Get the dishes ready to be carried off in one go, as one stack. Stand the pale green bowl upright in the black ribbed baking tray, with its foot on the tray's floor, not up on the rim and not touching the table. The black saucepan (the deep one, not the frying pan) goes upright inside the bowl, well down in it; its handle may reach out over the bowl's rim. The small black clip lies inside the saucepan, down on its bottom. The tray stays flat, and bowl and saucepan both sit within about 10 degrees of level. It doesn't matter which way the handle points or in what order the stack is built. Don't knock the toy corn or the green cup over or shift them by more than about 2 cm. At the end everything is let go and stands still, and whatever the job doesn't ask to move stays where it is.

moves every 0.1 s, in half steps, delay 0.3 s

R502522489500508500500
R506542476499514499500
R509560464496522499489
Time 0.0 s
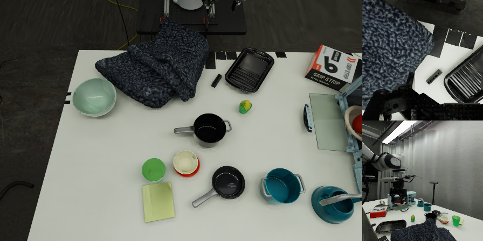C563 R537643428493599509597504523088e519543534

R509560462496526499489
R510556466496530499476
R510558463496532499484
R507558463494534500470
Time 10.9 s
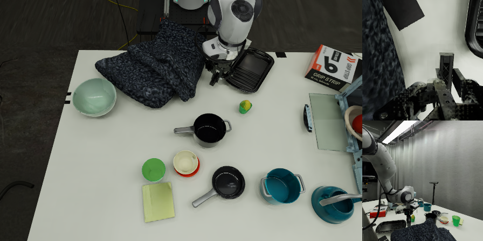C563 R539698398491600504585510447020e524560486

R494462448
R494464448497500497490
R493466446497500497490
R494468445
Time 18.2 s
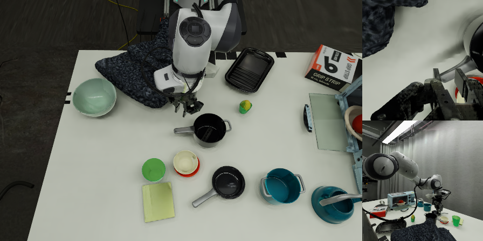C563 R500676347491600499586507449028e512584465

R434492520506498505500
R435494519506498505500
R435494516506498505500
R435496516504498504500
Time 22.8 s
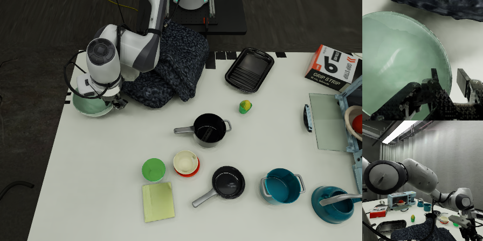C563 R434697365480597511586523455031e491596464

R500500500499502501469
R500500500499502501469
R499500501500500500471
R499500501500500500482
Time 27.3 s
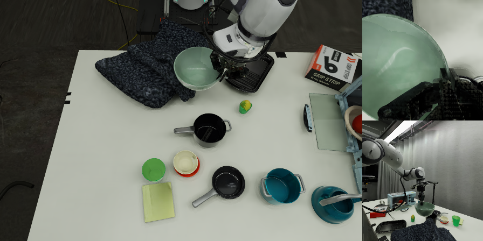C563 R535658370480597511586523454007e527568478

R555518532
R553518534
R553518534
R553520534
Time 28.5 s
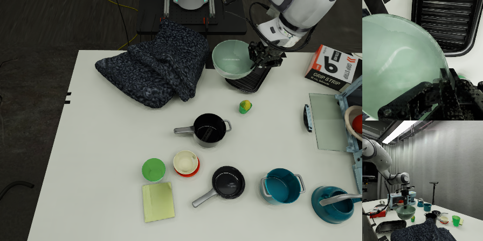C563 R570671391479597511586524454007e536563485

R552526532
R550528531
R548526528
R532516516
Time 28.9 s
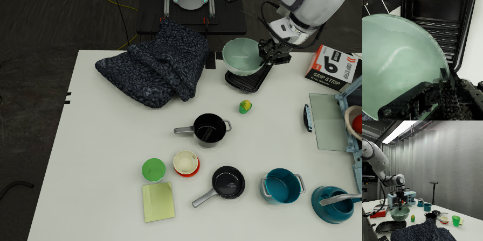C563 R581676398479597511586524454007e540563487

R520514511
R519516509
R523520513
R520516511
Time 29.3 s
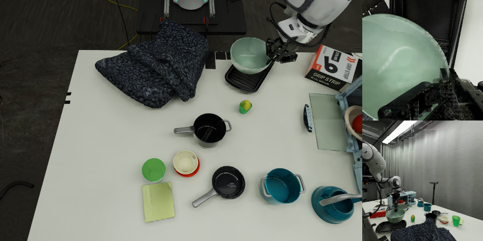C563 R589680404479597511586524454007e543564487

R513510507
R511508505
R511508505
R511508505
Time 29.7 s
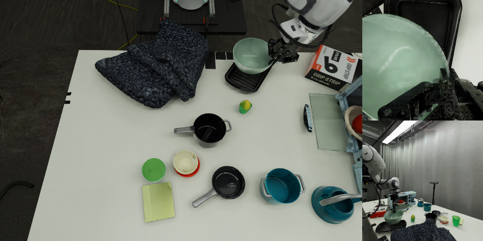C563 R593684407479597511586524454007e544565487

R510508504
R510508504
R506504500
hold
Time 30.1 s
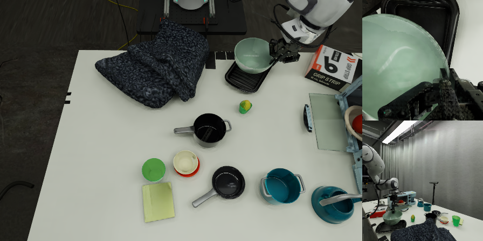C563 R595685408479597511586524454007e545566487

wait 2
R504514498
R507528501
R507526501
R504522498
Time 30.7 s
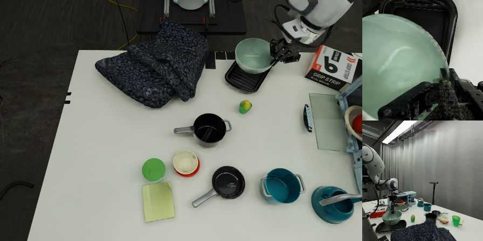C563 R596686409479597511586523454007e546566486

R500514497
R499520499
R500516497
R501510499
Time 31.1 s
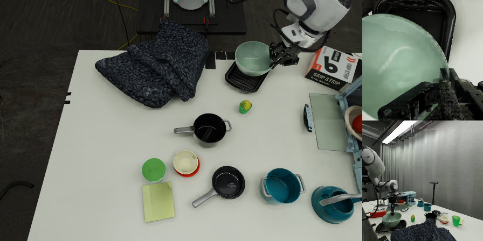C563 R597691409479597511586523454007e546568485

R500510500
R500514500
R501516499
R501512499
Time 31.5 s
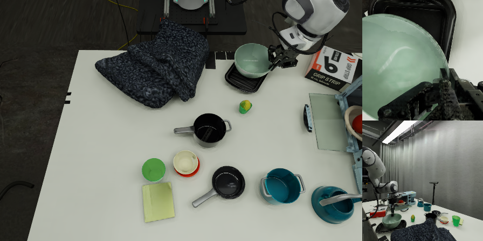C563 R596694409479597511586523454007e547569484

R501506499
hold
hold
hold
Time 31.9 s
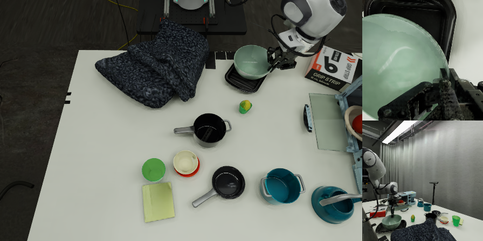C563 R597696409479597511586523454007e547570483

R499500499500500500520
R499500499500500500520
R500500500500500500519
R501502501500500500509
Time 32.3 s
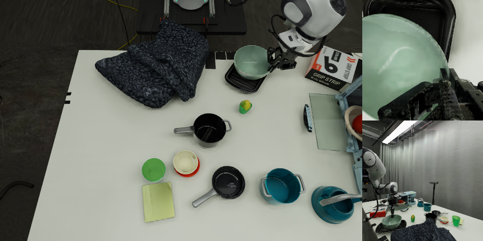C563 R597696409479597511586523454007e547570483

R500502500
hold
hold
hold
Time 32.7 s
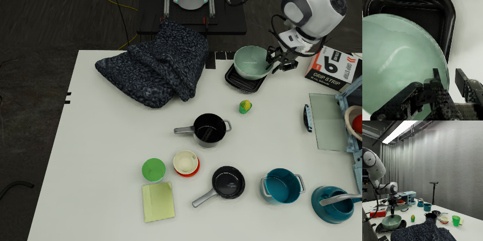C563 R597696409479597511586523454027e548570483

hold
R507474498
R511450494
R495434482501492499500
R478440471501482499500
R459462459500478497500
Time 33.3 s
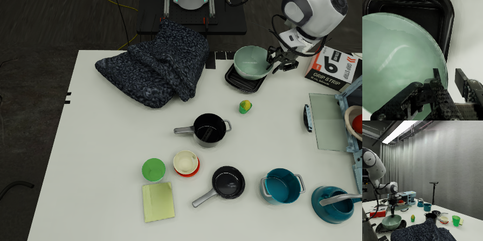C563 R597694408479597510586523454026e547570484

R456470459499474499500
R456474459500472497500
R455476458500470497500
R453478456500466497500
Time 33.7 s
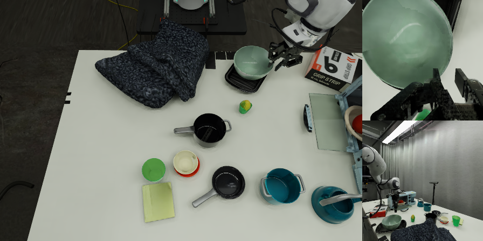C563 R593683401480598508591522466026e544567485

R455478458498464496500
R458478460500464494500
R454478462501464496500
R454482462500464497500
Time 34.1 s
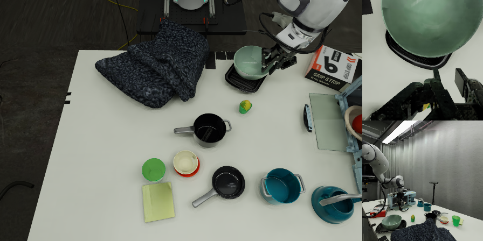C563 R583678391480598502597520488026e540565484

R458482460500464497500
R456484462501464496500
R455484460501464496500
R455490460501464496504
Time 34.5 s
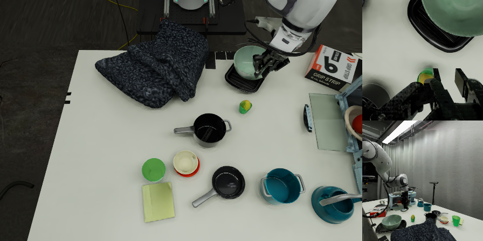C563 R574674383483599498597517515026e535564484

R456494462501462496500
R453498459503464494500
R451502456503464494500
R451506456504466496500
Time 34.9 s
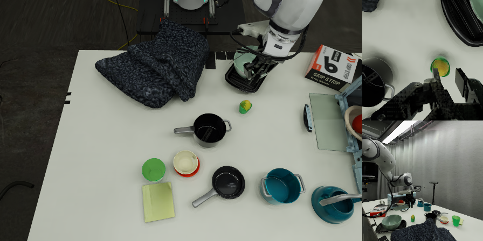C563 R564671375486599494590515541029e530564482

R455508458503468497500
R456510456503472497500
R455512458503474497500
R474508475503484497500
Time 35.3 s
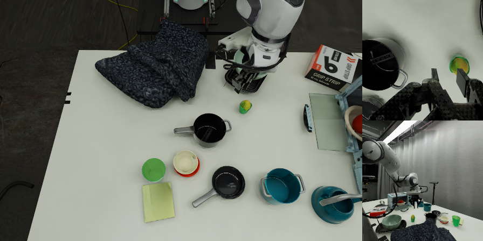C563 R552672364491599493575512565030e524568478

R478508479501490499500
R480506481501488499500
R470512474501488499500
R480510484501494499500
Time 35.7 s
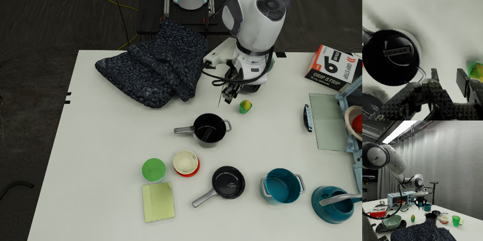C563 R545674358493600493566510574030e521572473

R494508492
R496506493
R486512489
R486512489
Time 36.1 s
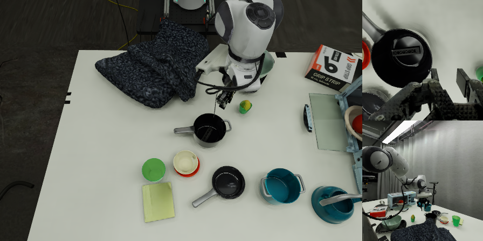C563 R541677354494600493562509578030e519575471

R493508493
R493506493
R490508490
R491508492
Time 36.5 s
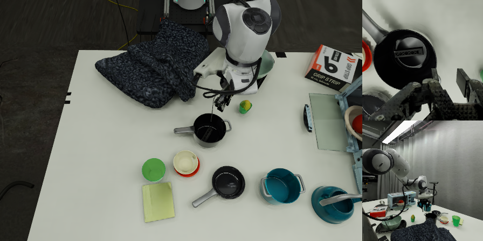C563 R539679353495600493562509578030e519577469

R496504496
hold
hold
hold
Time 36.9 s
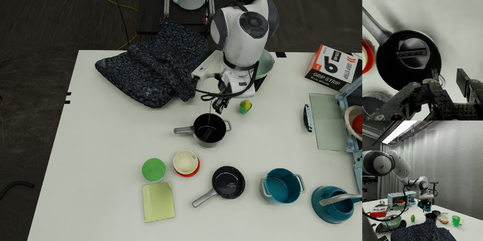C563 R537680351495600493562509578030e519579468

hold
R499516499
R498532496
R497550492
R498548490
R498536493
R500526494
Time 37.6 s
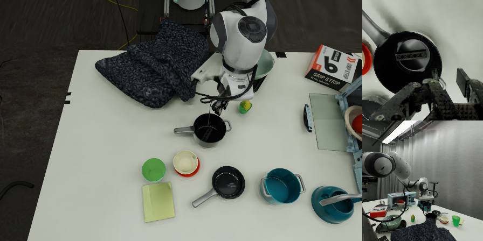C563 R537684351494600493562509578030e519580467

R498524496
R498524496
R500516497
R500510497
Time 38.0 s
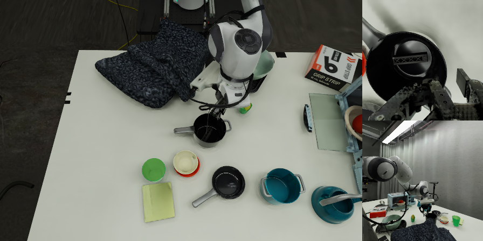C563 R537692350494600493562509578030e519584465

R500510497
R497516497
R500512497
R500508497
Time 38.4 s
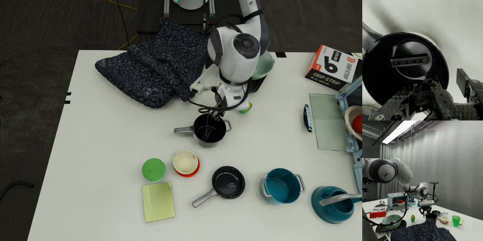C563 R537695350494600493562509578030e519586464

R500508497
R499508499
R500506497
hold
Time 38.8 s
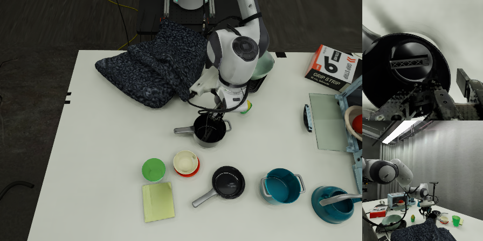C563 R537697350494600493562509578030e519587463

hold
hold
hold
R500500500500500500470
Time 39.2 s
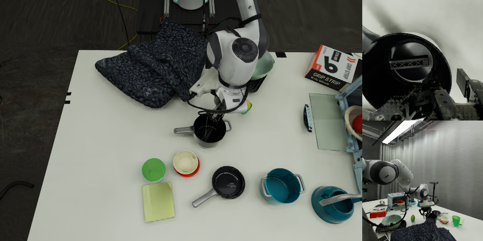C563 R537698349494600493562509578030e519588463

R500500500500500500470
R500500500500500500473
R500500500500500500483
R500500500500500500493
R500500500500500500495
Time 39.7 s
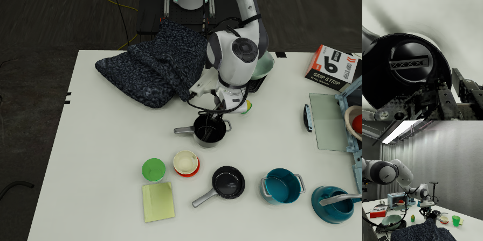C563 R537698349494600493562509578012e519588463

R500500500500500500495
R500486500500500500495
R500472500
R500450514
R505438530
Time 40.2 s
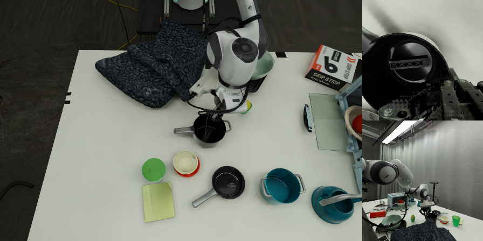C563 R537698349494600493562509578006e519587464

R513434551
R516436562
R520446566
R522454559
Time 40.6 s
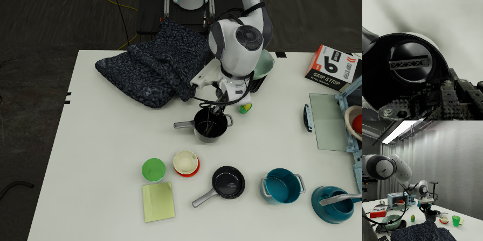C563 R537688352494600493562510578006e519581467

R526464554
R528466551
R533468553
R536470553
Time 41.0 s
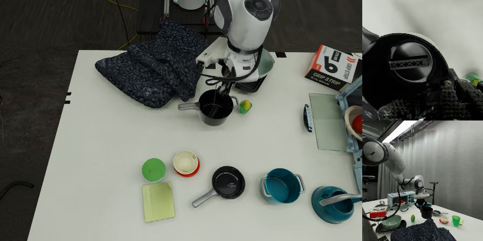C563 R541677364494600493562509578006e519568477

R540476554
R540480554
R541482553
R541484553
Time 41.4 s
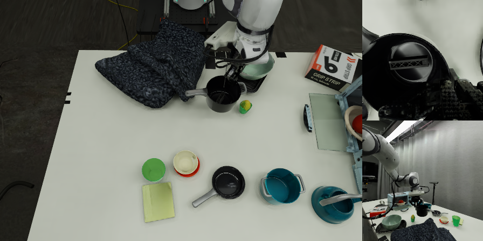C563 R548670374494600493562509578006e521560485

R543488554
R543490554
R541492555
R541494555
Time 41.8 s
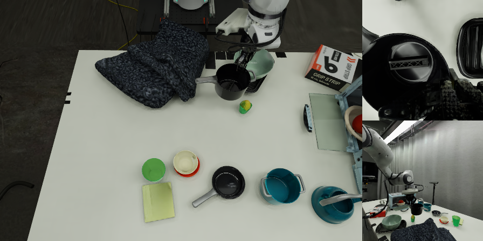C563 R557667385494600493562509578006e523555493

R541498555
R541500555
R540502557
R540502557
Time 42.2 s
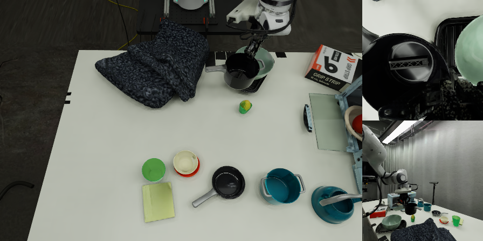C563 R566666395494600493562509578006e525552500

R540504557
R538504555
R537506557
R536508556
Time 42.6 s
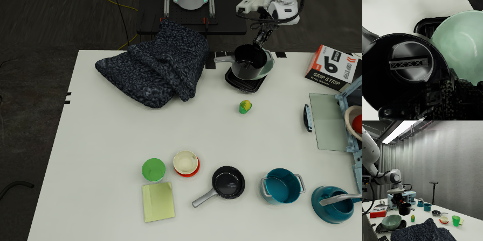C563 R574666406494600493562509578006e526549506

R519506535
R516506529
R516506529
R525508537
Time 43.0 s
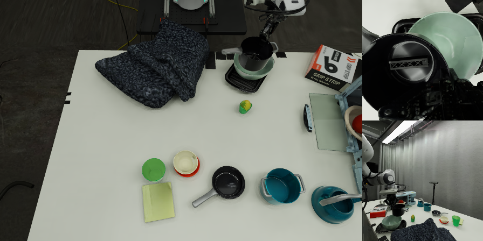C563 R582668417494600493561509578005e528548511

R515504525
R506506514
R506510514
R510512518
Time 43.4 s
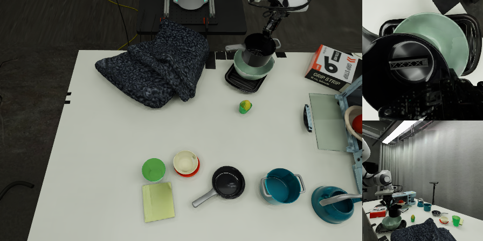C563 R586669423494600493561509578005e529547513

R509510514
R506508511
R506508511
R507508513
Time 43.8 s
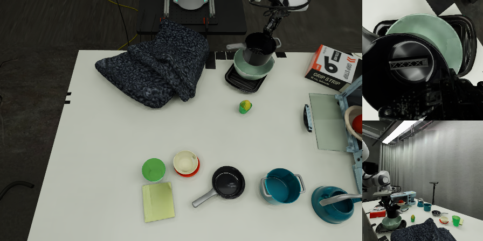C563 R587671426494600493562509578005e529547513

R506506508
R502504504
hold
hold
